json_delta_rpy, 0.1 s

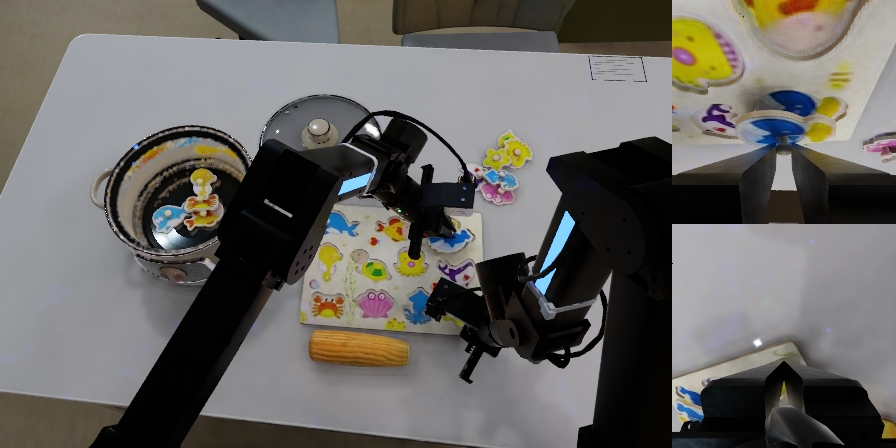R 239 -175 23, 29 10 -95, -81 55 -19, 0. L 395 -145 40, -17 -66 -73, 97 -22 -3, 11. Camera -1 0 850, 46 5 -89, -1 -100 -6

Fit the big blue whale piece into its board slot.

{"right": {"position": {"x": 0.0, "y": 0.0, "z": 0.3}, "rotation": {"roll": 0.1, "pitch": -0.2, "yaw": 0.3}}, "left": {"position": {"x": 0.4, "y": 0.1, "z": 0.6}, "grip": 0.00}}
